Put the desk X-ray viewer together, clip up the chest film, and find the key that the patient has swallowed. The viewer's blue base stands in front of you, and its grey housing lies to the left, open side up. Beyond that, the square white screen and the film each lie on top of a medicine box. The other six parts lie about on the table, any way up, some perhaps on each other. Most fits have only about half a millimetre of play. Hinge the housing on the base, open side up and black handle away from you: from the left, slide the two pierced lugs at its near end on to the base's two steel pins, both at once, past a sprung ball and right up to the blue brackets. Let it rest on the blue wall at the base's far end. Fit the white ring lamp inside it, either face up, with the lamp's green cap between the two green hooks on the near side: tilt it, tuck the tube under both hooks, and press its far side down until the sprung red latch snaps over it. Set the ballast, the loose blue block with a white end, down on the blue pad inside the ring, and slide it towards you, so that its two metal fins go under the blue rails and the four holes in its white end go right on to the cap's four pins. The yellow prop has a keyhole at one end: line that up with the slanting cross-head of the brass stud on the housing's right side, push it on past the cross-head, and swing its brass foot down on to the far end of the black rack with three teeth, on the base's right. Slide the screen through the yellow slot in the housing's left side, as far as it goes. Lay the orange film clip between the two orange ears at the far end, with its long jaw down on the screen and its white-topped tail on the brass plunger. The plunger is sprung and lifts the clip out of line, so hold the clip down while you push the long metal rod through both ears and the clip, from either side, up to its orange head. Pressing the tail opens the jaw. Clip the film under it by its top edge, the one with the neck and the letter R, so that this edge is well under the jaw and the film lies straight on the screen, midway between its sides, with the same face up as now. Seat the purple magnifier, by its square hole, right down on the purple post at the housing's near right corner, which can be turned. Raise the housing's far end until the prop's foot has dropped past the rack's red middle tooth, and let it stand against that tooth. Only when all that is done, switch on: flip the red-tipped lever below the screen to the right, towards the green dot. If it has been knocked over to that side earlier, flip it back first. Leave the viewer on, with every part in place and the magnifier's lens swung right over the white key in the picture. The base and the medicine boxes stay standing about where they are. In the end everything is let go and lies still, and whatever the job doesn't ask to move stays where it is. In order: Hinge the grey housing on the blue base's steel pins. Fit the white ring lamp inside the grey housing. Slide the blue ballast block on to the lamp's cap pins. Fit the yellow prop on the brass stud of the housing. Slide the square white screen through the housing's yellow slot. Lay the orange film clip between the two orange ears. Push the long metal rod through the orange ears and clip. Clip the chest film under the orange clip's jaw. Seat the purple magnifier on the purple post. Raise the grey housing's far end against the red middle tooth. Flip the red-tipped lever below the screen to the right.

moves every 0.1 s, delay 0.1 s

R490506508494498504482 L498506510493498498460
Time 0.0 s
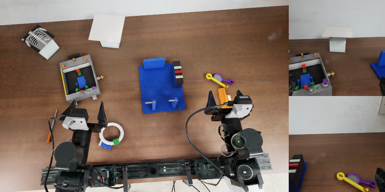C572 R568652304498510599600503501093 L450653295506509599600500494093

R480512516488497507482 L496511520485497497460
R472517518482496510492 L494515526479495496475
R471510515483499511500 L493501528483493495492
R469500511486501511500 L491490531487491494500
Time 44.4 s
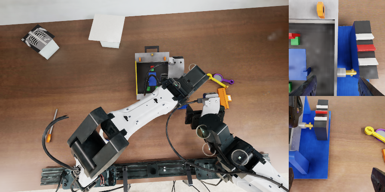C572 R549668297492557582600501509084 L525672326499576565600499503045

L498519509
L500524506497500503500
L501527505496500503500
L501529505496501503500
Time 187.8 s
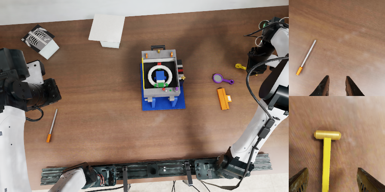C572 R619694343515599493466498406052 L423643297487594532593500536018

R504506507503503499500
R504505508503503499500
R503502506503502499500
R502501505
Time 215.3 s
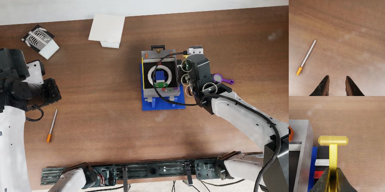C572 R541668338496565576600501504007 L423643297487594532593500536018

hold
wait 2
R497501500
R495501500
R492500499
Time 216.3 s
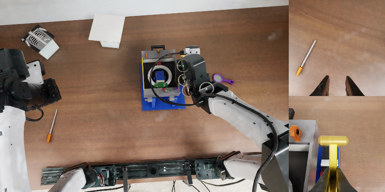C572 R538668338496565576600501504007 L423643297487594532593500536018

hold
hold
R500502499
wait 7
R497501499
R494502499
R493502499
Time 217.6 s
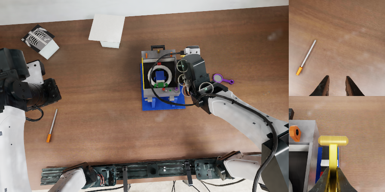C572 R538668338497565576600501504007 L423643297487594532593500536018

R494502499
R496502499
R497502499
R497502499
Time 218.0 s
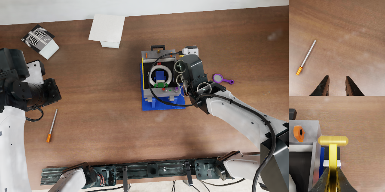C572 R537668338497564577600500503007 L423643297487594532593500536018

R498502499
R498502499
R498502499
R499501499
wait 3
R499504500494499499509
R499506502489499499500
R499507503486499500500
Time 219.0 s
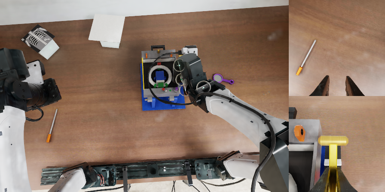C572 R537669338498567574600499503008 L423643297487594532593500536018

R499508503484499501500
R500508502484499502500
R500508502484499502500
R500508501484500502500
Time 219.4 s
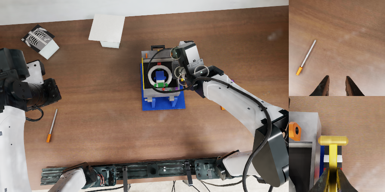C572 R536671339499578562600498504008 L423643297487594532593500536018

R500508502484500502500
R500508502484500502500
R500508501484500502500
R500508501484500502500
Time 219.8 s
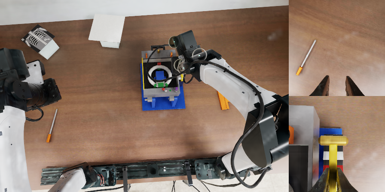C572 R536674340500590544600498504008 L423643297487594532593500536018

R500508500484500502500
R500508500484500502500
R500508499484500502500
R500508499484500502500
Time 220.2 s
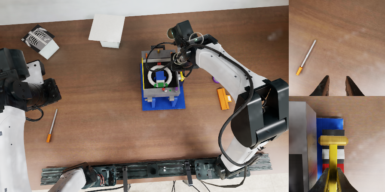C572 R536676340502597526600497504008 L423643297487594532593500536018

R500508499484499502500
R500505499490499503500
R499503499495499503500
R499501499498498502500
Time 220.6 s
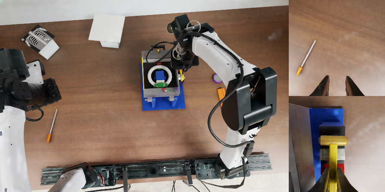C572 R537678340502599512600498503008 L423643297487594532593500536018

R499500499499498502500
hold
R499500499499498502500
R500500500499499501514 L504504508506495496538
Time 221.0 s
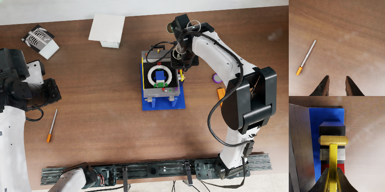C572 R537678340501599511600498503008 L423643297487594532593500536018

R500500500500500500505 L508509517512491493538
L512515519515488489517
R498499502 L517517517515487486500
R499484503503501499500 L518514514514488486500
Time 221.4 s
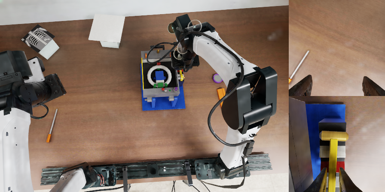C572 R537679339500600509600500503013 L423645303487590542591493542055

R499469503505501499500 L517513512512489486500
R498456505507501500500 L515512511511489487500
R500462507507501500500 L512508505507492490500
R502455505508502500500 L514510508508491489500
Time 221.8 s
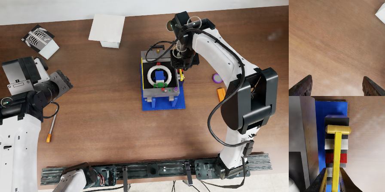C572 R535674338500600507600500504013 L427649310492582556583475550055

R504447501507502500500 L514511514513490488500
R503453503508502500500 L513511509509492490500
R503470505507502500500 L513514507509491488500
R506489501504502499500 L514512514513489488500
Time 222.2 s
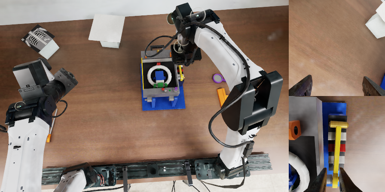C572 R535666338500600508600500505013 L429651315493575566576461552055

R507493499502502498500 L516515517515487486500
R507493499502502498500 L516518515514486485500
R507493499502502498500 L512520515513485485500
R507493499502502498500 L509522515512483485500
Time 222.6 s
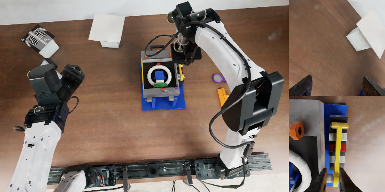C572 R535665338499600508600500505013 L435653324495559580566441547055

R507493499502502498500 L508527515511483485500
R507493499502502498500 L507529515511483485500
R506493499502502498500 L505529515511482485500
R506493500502502499500 L504529514510482485500
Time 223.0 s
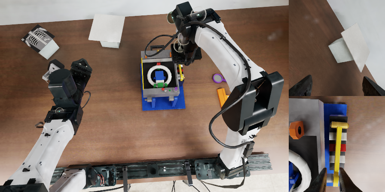C572 R535666338500600508600500505013 L439656333492542590550423540055

R505493500503502499500 L504529514510482485500
R505494500 L503529514511482485500
R504496501 L502529514511482486500
R502499502 L501530513511482486500
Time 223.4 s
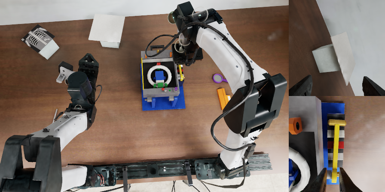C572 R536664337500600509600499503013 L444660341485525596533410529055

R500501502 L501528513511482486500
L501524516513482486500
L501517520515482487500
L502514522516482487500
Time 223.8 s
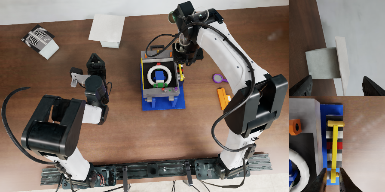C572 R536664338501599510600499503013 L446667346476515596518404520055

L499513522513484488500
L496511520511486490500
L493506515508489492500
L493504512505492495500
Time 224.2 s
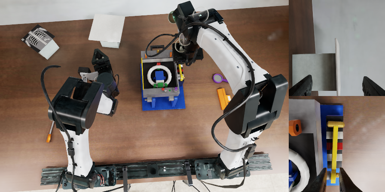C572 R536664338501599510600499503013 L448671355463502593504400504055

L493503511503495497500
L494502511502496498500
L494503510501497499500
L494504509
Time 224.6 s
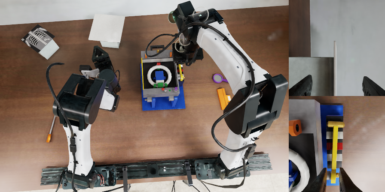C572 R536664338501599510600499503013 L447671358460499592501400500055

L493506509
L491506509
L491505508
L492505505
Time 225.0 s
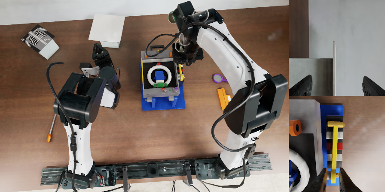C572 R536664338501599510600499503013 L447671361459499591501400499055

L494505503
L495506502
L495506502
L495505502
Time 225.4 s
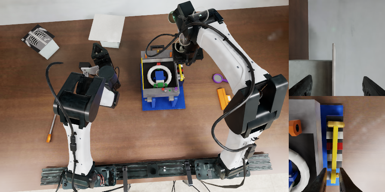C572 R536664338501599510600499503013 L446671362458499591501400499055

L496505502
L497502501
hold
hold
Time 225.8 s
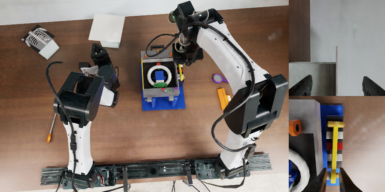C572 R536664338501599510600499503013 L445672362458499591501400500055

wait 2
L495500510
L491499518
L492498517
L495497515
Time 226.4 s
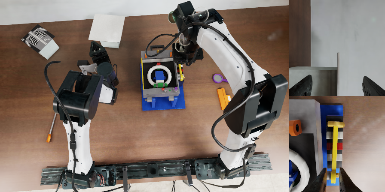C572 R536664338501599510600499503013 L442672365456500590501400500055

L498498514
L498499514
L499498512
L500499510
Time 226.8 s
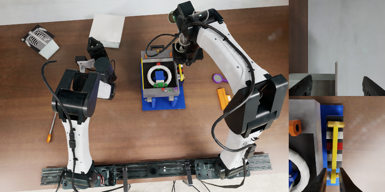C572 R536664338501599510600499503013 L440672370455500589501400500055

L500499509
L500500509
L499500509
L500499509
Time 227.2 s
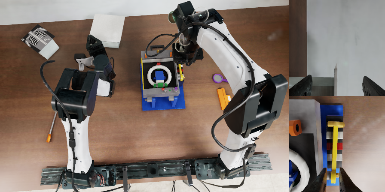C572 R536664338501599510600499503013 L439672372456500590501400500055

L501499507
L502499504
L503500502
L503500502
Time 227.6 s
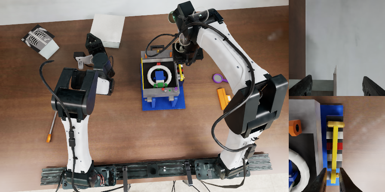C572 R536664338501599510600499503013 L438672374456500590501400500055

L503500502
L503500502
L502500501
hold
hold
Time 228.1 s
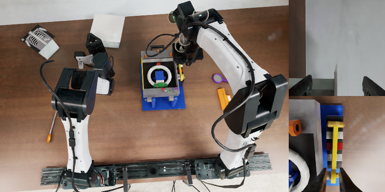C572 R536664338501599510600499503013 L439672375457500590501400500055

hold
hold
hold
L500500500501499500460
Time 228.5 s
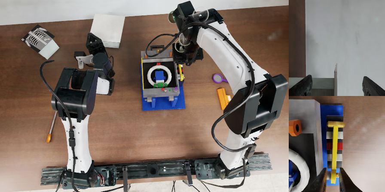C572 R536664338501599510600499503013 L439672375457500590501400500055

L500500500501499500460
L500499500501499500466
L500498500501499500484
L500497500
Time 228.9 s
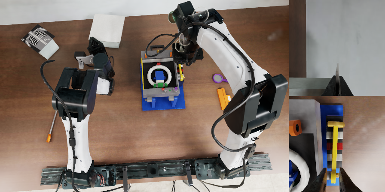C572 R536664338501599510600499503013 L439672375457500590501400500003

hold
hold
R492490492505503503540 L500481496500501500497
R484481484510507507540 L499464493499502501497
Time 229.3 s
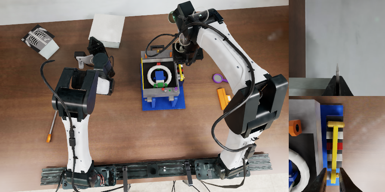C572 R536664338501599511600499503024 L439672375457499590500400500003

R478469476515510510540 L501458490500507501497
R473457474519512513540 L503454488502511500497
R474458473519514514529 L506463487502518500497
R476466473517515513510 L511473485502523500497
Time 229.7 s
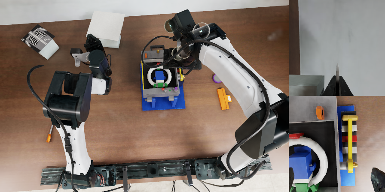C572 R529658332492596526599509496088 L439664373462502592501400502003

R478474473515516512500 L514478483502527500497
R480477475515516511500 L518479481502529500497
R482480476516517511500 L520476480503530500497
R484481477517517511500 L522474479504531499497
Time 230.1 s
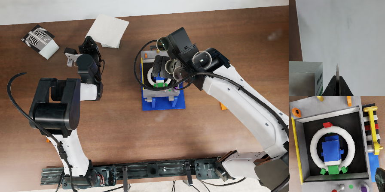C572 R519651322482588544596525488093 L440662368483504598501400504003

R485485477517518511500 L523478477504532499497
R487488478518519511500 L524482475503532499497
R487492480518519512500 L524487474502532499497
R489494481518519512500 L525489473503532500497
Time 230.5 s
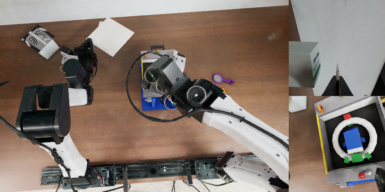C572 R510649313477576560590540484093 L443660363509503600501400503003

R490496481518520512500 L525492472503532500497
R491497481519520512500 L525495470502533500497
R491498482520521512500 L525502469501533500497
R492498483520521512500 L524507468501532500497
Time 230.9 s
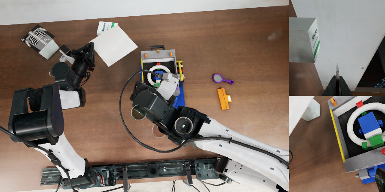C572 R501651305476562575582554481093 L446659358536501593501400501003

R500497492515517508500 L524516468500532500497
R508499500509513503500 L523524468497532500497
R511496505506510501500 L522524469498532500497
R506495504505506500500 L520517472500530500497
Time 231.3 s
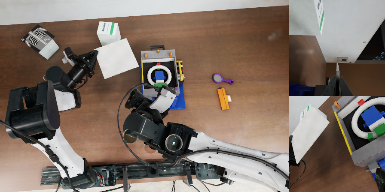C572 R498651301480551584575563479093 L451663352558500582500400500003

R504497502504504499500 L516509478501523500497
R503498501503503499500 L515506481501518501497
R502500501502502499500 L514504485502515501497
L513505488502513501497
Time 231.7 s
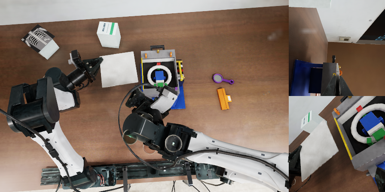C572 R500650302483548586573565478093 L456668345576500565499400502003

L510504491502509501497
L510502493502506501497
L511500495502505501497
L512501496501504500497
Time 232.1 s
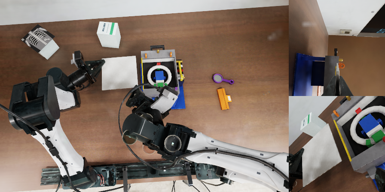C572 R500650302485547587573565478093 L457670344580500561499400501003

L514501496501503500497
L515502496501503500498
L512502497
L508503497
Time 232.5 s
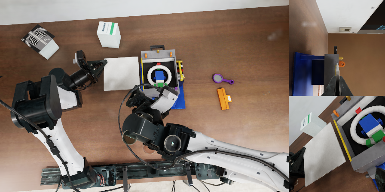C572 R500650302485547587573565478093 L460669343581499559500400498003

L505502497
L504501497
L504501497
L504501497
L503501497
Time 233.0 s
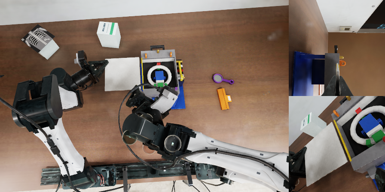C572 R500650302485547587573565478093 L461670343581499558500400498003

L502501498
L501501498
L501501498
hold
